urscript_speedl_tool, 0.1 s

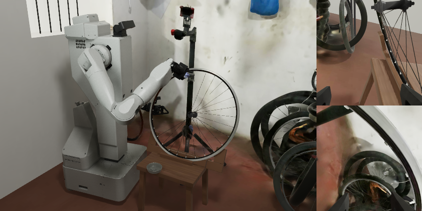R 186 450 1844, 50 46 73, 52 -84 16, 43. L 50 774 1960, 79 7 -61, -58 -21 -79, 70. Camera 1353, 0 34 94, 100 0 0

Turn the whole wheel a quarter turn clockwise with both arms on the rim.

speedl(in_tool([0.172, -0.052, -0.035, -0.03, -0.05, -1.15]), a=5) # right
rq_move(119) # right
speedl(in_tool([-0.075, 0.096, -0.102, -0.38, 0.27, -0.22]), a=5) # left
rq_move(73) # left
